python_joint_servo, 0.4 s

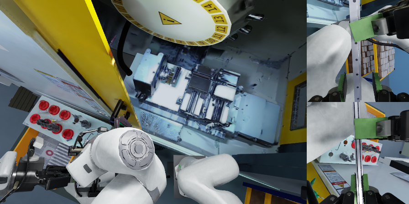R joints 21 -58 34 -135 55 109 -138, 70 224 507, -1 59 -81, -1 81 59, 11. L joints 22 -77 38 -141 -18 42 27, -3 243 491, 1 -82 -58, -24 -56 79, 43. Camera 57 -6 1084, 32 1 -95, 3 -100 0
right.servo_j([0.363, -1.010, 0.600, -2.362, 0.963, 1.894, -2.413])
right.gripper.move(0.011)
left.servo_j([0.382, -1.352, 0.662, -2.462, -0.315, 0.738, 0.464])
left.gripper.move(0.043)

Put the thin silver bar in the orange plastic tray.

right.gripper.move(0.000)
left.servo_j([0.385, -1.376, 0.658, -2.478, -0.313, 0.749, 0.473])
